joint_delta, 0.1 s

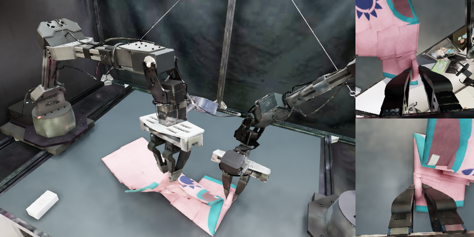R joints -16 8 42 33 51 -123, -11 -176 25, -46 4 -89, 11 99 -2, 11. L joints -15 34 -42 -4 86 -78, -168 -68 214, -15 -21 -97, -41 -87 25, 11. Camera -472 -222 588, 74 34 -57, 43 -90 2

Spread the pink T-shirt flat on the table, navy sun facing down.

R496499488498507496489 L500500500500500500489
